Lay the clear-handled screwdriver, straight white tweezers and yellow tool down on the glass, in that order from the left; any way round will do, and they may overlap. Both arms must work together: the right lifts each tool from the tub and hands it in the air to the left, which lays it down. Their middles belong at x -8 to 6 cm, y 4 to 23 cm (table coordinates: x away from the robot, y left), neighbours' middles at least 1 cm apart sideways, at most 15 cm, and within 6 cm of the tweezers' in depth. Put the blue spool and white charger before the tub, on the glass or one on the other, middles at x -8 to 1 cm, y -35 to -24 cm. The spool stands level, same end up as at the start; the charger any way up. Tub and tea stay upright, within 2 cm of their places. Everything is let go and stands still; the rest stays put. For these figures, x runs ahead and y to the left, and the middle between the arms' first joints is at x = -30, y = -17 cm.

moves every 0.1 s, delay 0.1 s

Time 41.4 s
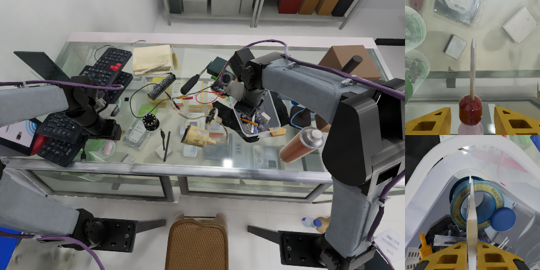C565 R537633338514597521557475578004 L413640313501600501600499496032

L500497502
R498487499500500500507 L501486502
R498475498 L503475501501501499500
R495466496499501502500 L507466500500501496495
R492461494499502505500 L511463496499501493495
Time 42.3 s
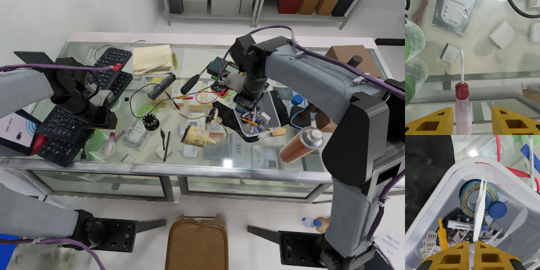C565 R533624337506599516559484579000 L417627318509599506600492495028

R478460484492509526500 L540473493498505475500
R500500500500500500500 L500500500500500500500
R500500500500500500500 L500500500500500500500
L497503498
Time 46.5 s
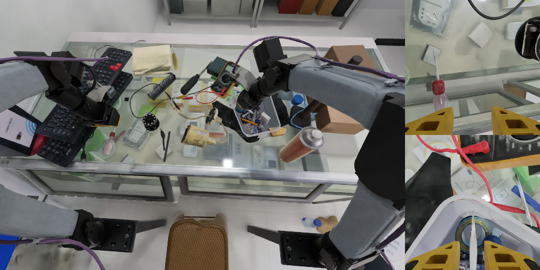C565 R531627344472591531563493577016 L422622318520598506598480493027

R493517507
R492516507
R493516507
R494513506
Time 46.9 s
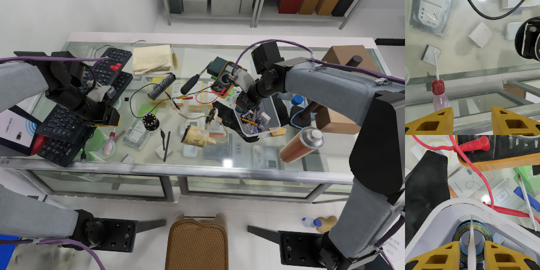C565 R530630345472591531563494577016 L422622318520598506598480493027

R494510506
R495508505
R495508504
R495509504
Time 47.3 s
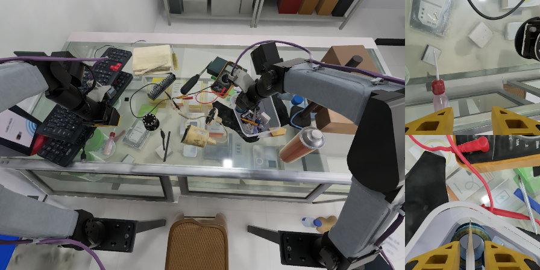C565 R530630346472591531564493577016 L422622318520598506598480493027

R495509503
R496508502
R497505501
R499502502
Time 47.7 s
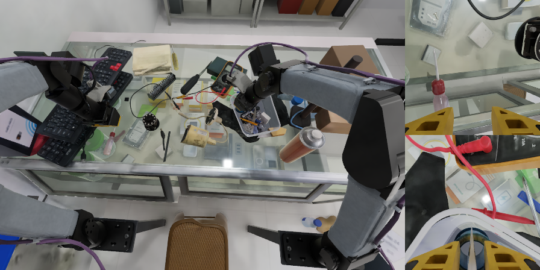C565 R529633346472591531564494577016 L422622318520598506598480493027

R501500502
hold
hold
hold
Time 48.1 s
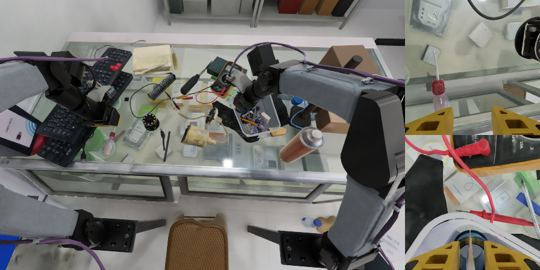C565 R529632347473591532565493576016 L422622318520598506598480493027

R500501499499499500495
R500501499500499500495
R500501499500499500495
R500500499500499500495
R500500499500499500495
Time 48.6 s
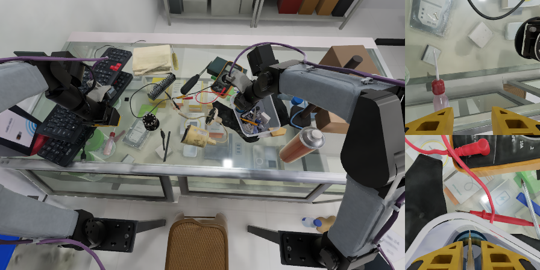C565 R529632347473591532565493576009 L422622318520598506598480493027

R500500499499499500495
R500500499500499500495
hold
hold
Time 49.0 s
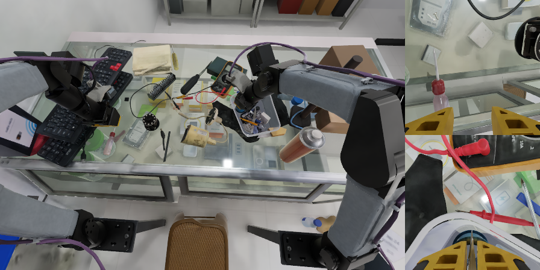C565 R529632347473591532564493576004 L422622318520598506598480493027

hold
R500488499499500500507 L509494499500501494500
R500476499 L519488498501502488500
R498465497498500503500 L527483498501503483500
R497460494497501505500 L531479496501504480500
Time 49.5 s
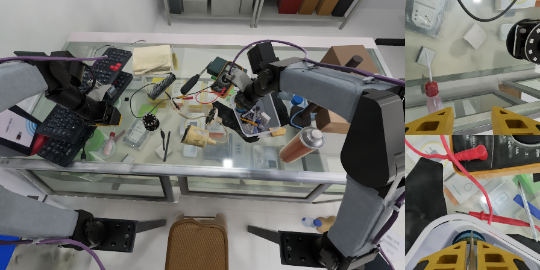C565 R529630348473591532564493576004 L424621318526596507596475492027

R493460487494502510500 L534477494500504479500
R489458483492503514500 L535476493499505478500
R484455479491505520500 L535474493500505478500
R479452478490506524500 L535473493500506478500
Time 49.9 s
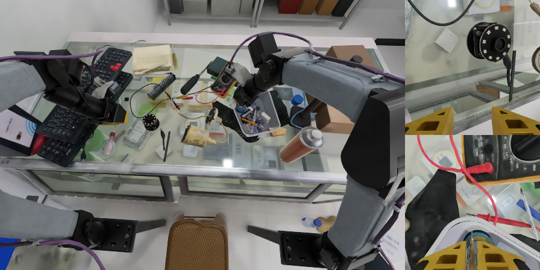C565 R526625346467590527564501577004 L433617317544590508590457490027

R478451477489507527500 L535472494501506478500
R478453475488507528500 L536471494501506477500
R479457474486508529500 L535471494501506477500
R480460473485508529500 L535470494501506477500
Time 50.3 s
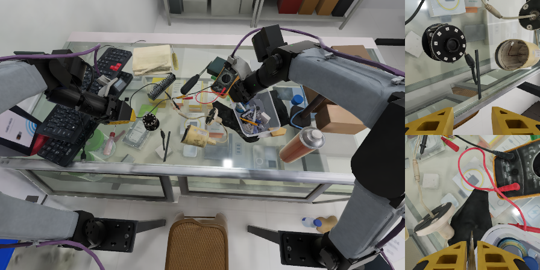C565 R519616341448583521565523572004 L443611316561579507579440487027

R479460477486508530500 L535470494501505476500
R478457480488508530500 L535470493501505476500
R477454482489508531500 L534471493501505476500
R477452482490508531500 L534473493500504476500
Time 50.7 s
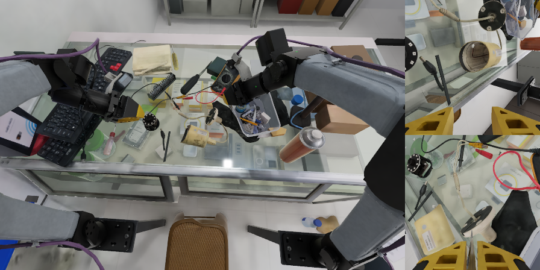C565 R512610333429569513561551560004 L453603315578563504563424482027

R476450482491507532500 L533474494500504476500
R475450482491506532500 L533474496501503476500
R475449484491506532500 L532473498502503476500
R473447483492505532500 L532472499502503475500
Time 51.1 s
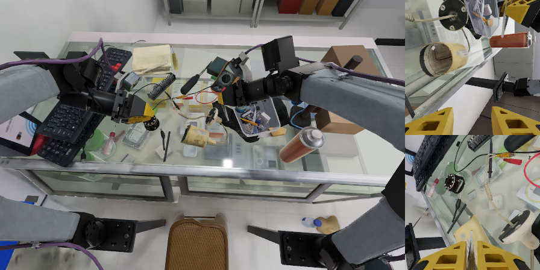C565 R507605329417553514553570548004 L462599312588548501548414481027

R472446481492504532500 L531471500502503475500
R473444481493504532500 L531470501502503475500
R474442483494505532500 L530469501503503475500
R476441483494505532500 L530468503504503475500
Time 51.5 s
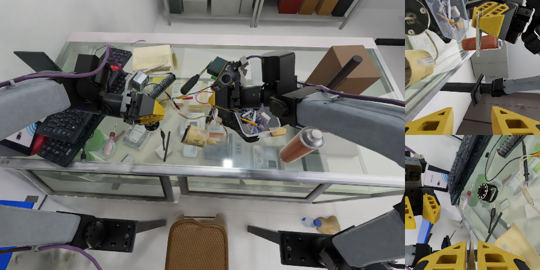C565 R500599324407533515536587533004 L472594310596529499528406481027

R478440483495505533500 L529466504505504475500
R480438483495506533500 L530462507506504475500
R488447489499505525500 L522465506507504480500
R496458495501505517500 L517470503507504484500
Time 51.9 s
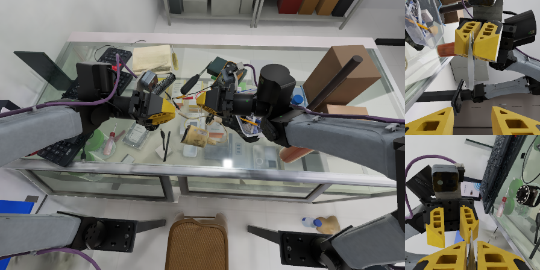C565 R491591318402510517513597522005 L479590310599512499511402482027

R502469500502504511500 L512478501506504488500
R504480501502504507500 L507485500504503492500
R504484500502503505500 L503489502504501495500
R504487499502503504500 L501494504504500497500
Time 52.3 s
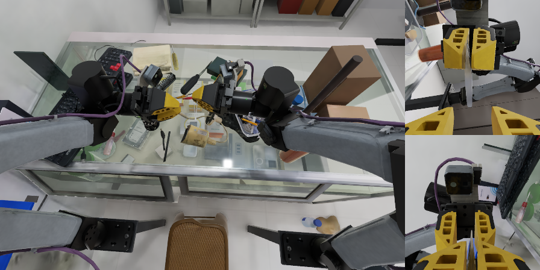C565 R490584318402500519504597522005 L482583310600501495500402478027

R503489499502502503500 L501500504
R503490499502502502500 L501504505
R502489499503501501500 L501506505
R501491499 L501506504
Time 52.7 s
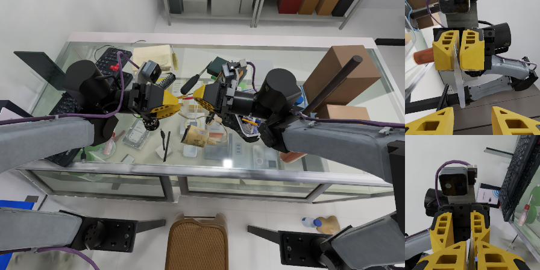C565 R491583318402498520503597522005 L483582310600499495498403477027

R501496499 L501504503
L500501502
R500503501
R500503500
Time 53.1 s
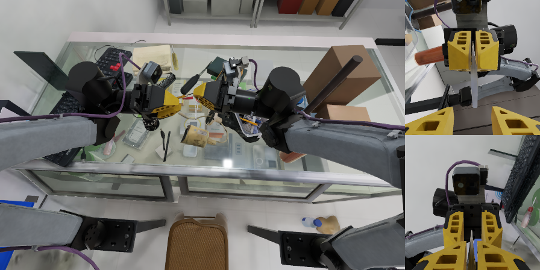C565 R491581318402497521502597524005 L483583311600499495498403476027

R499503500
R499503500
R500503501
R500503500
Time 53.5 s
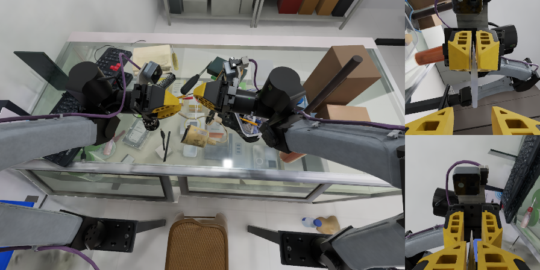C565 R491581318402497521502597525005 L483583311600499495498403476027

R500502500
R499502500
R500502500
R500502500 L510499500
R500502500 L517498500
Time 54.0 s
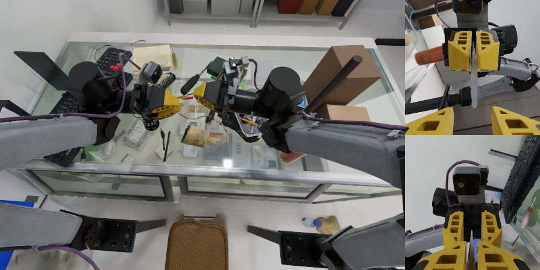C565 R491581318402497521502597525005 L483583310600499495498403476027

L521497501500499501500
L517496504
L514495508501496501500
L512493509502496500500
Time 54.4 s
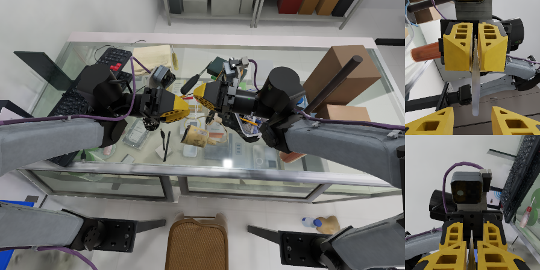C565 R491581318402497521503597524005 L488584308600500493498402478027

L512492509502497500500
L511492509502497500500
L510493509502497500500
L509493508502497500500
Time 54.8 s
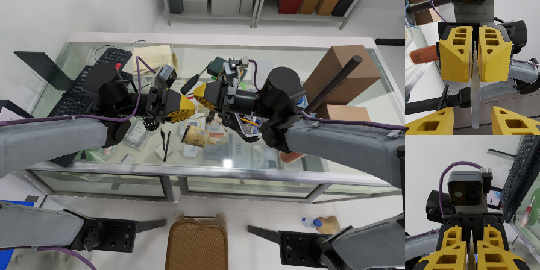C565 R491581318402498521503597524005 L492584308600501493499403477027

L510494508502498500500
L508493508
L505493508
L503493508502497499495
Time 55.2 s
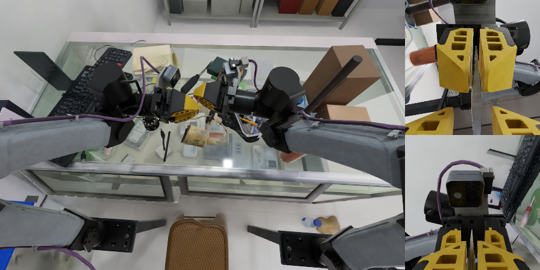C565 R491581318402498521503597524005 L494584308600501493499403477027

L502493508502498499495
L502493507502498499494
L502492506502498499494
L502491505502498499494
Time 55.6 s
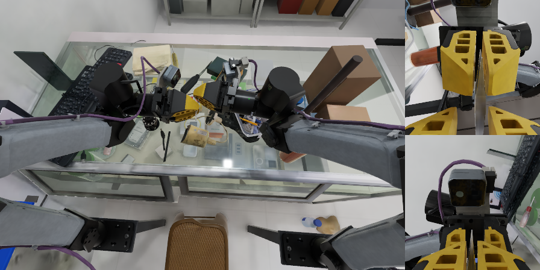C565 R491581318402498521503597524005 L494584309600501494500403477020

L501494504501499500494
L501496502501500500494
L500498500500500500494
L500500499499500500495
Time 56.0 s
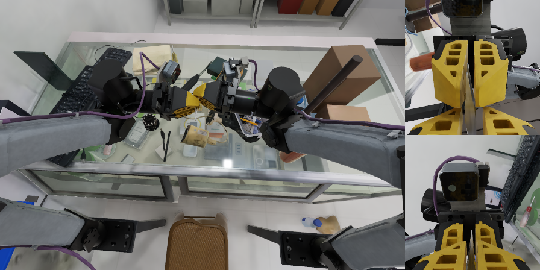C565 R491581318402497521503597524005 L495583311600500496499403476011

L500500499500500500495
L500499498501500500495
L500499499501500500495
L499499498501500500495
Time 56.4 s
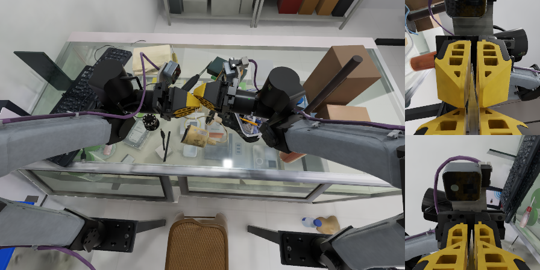C565 R491581318402497521503597524005 L495583311600501496500403477006

L499499499501500500495
L500499498501500500495
L500499498501500500507
hold
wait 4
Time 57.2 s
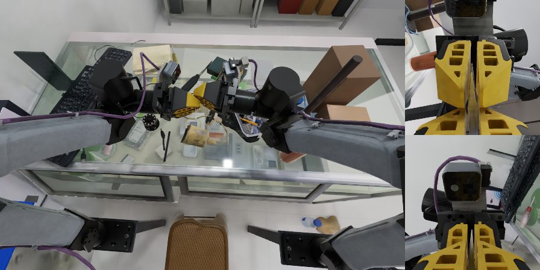C565 R491581318402497521503597524005 L495583311600501496500403476006

R500500500500500500514
R500500501500500500513
R500500500500500500508
R499500500 L498502501
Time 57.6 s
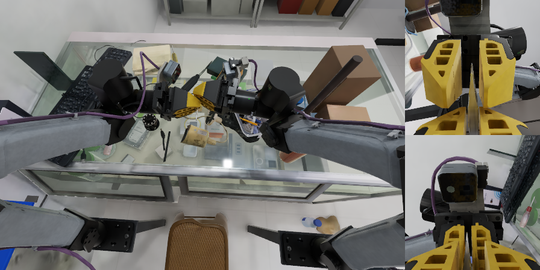C565 R491581318402497521503597524017 L495582310600501496500403475006

L498503501
L498503501
R510502500500499498505 L489504501498500502500
R520503500500498497505 L479505502498500503500
R525507499502495491500 L471509501498500508500
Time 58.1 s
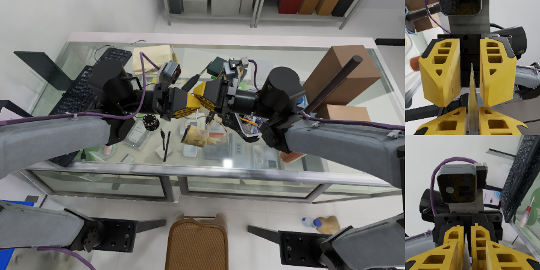C565 R491582318402498521503597524020 L494582310600501496500403475006

R528509499504493486500 L466513499497500511500
R525512497505489482500 L467518495496501516500
R520513496506486479500 L469519494495502519500
R519516495506484477500 L468523492494503521500
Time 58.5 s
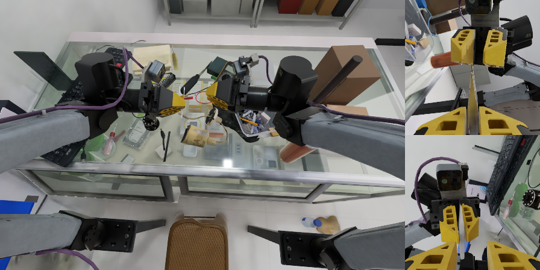C565 R500585320402511517515595526021 L485585313599513501513404474006

R521520492505484476500 L464527489492502523500
R523525489503483476500 L461530489492500525500
R524531488501484475500 L461535488490500526500
R524539488498484474500 L463537487488500526500
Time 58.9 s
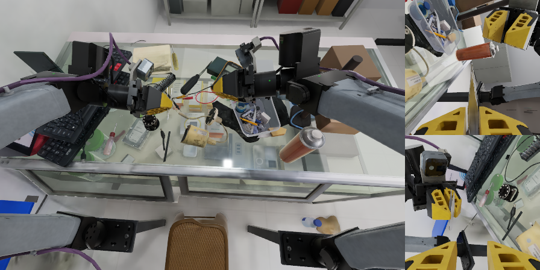C565 R505585323406534507534585541021 L473590313593536504536410474006

R526543487496485473500 L465534488488500524500
R528542488496486473500 L465529491489500523500
R530538489497486473500 L464526493490499523500
R530535489498486473500 L465525494490499523500
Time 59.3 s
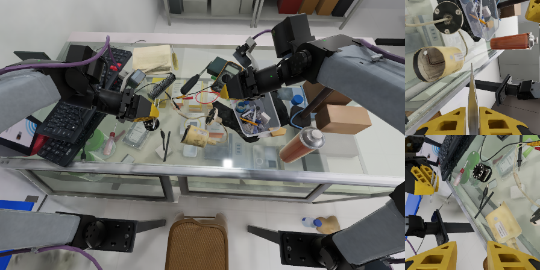C565 R510592323416554499547574547021 L464598312583556504555420478006

R530533490498486473500 L465525494490498522500
R531533491498487473500 L465525495490498522500
R531532492498487473500 L464524496491497522500
R532533492498487473500 L464523496491497522500
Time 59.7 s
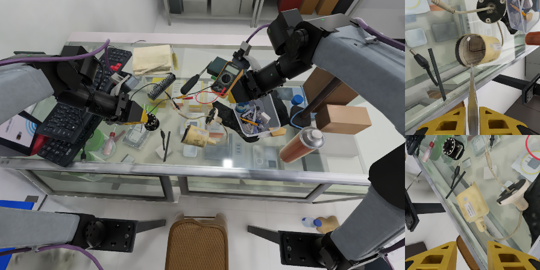C565 R518599324435575494559556559021 L453606312565576504575437482006

R532532492498487473500 L463523496491496522500
R531532492497487473500 L463523497491496522500
R531531493497487473500 L462523497491496523500
R531530494497487473500 L462523496490496523500
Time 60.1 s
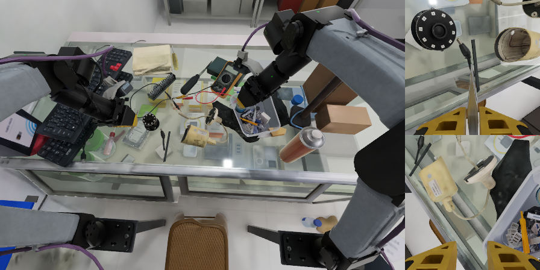C565 R527605326456589492564537567021 L443612312546589504588455486006

R530530492497487473500 L462523495490496523500
R529530492498487473500 L463524495490495522500
R528529492498487473500 L465524495491495522500
R522524492496490480500 L474519495492495516500
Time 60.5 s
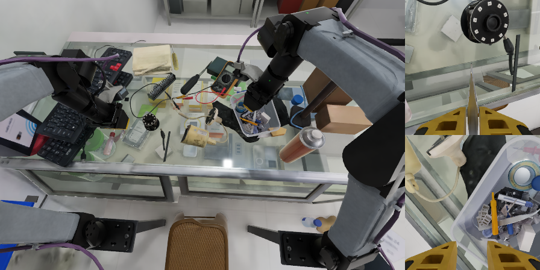C565 R533611327476597493564521574021 L434617312527596503596473488006

R520526491495491481500 L479522495492495514500
R518527490495492482500 L483524495492495512500
R516528489495492482500 L486526494492495512500
R513529488494493484500 L489525494493495510500
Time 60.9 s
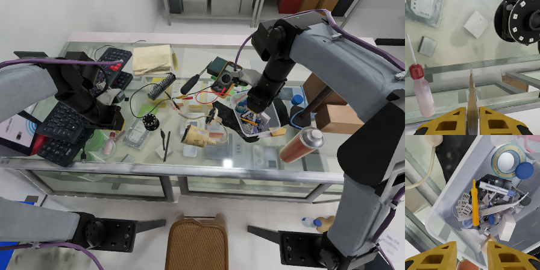C565 R538614327493600495561508579021 L428621312514599501599487490006

R510528490495494487500 L492521494494495508500
R509527492495495489500 L496519495494496507500
R508526493495496490500 L497519495494496506500
R506524493496496491500 L497519494494496505500
